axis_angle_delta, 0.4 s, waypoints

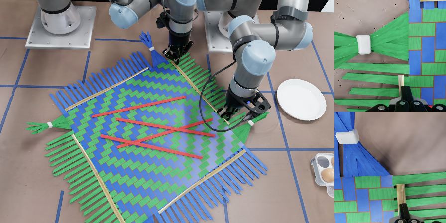R 201 106 32, 1 2 -100, -56 83 1, 0. L 448 275 33, 3 1 -100, 56 -83 1, 1. Camera 870 14 802, -50 6 -87, 1 100 6

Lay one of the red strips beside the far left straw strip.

right position: 13.0 -10.0 3.4; rotation: 0.15 -0.10 0.98 23.8; gripper: 2.7
left position: 3.0 -3.7 3.2; rotation: -0.01 0.02 1.00 23.5; gripper: 2.7
